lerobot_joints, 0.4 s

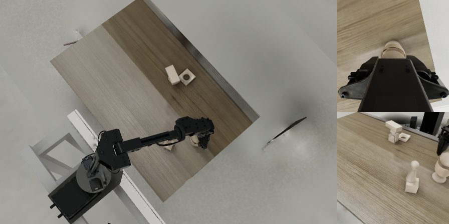R joints -22 17 4 1 69 0, 332 -128 81, 1 0 -100, -38 -93 -1, 42. Camera 95 -251 1396, 16 18 -97, 75 -66 0
{"j1.pos": -21.6, "j2.pos": 17.4, "j3.pos": 3.8, "j4.pos": 1.1, "j5.pos": 68.7, "j6.pos": 0.0, "grip.pos": 83}

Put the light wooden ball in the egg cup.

{"j1.pos": -22.1, "j2.pos": 17.9, "j3.pos": 5.0, "j4.pos": 1.5, "j5.pos": 66.8, "j6.pos": -0.6, "grip.pos": 62}
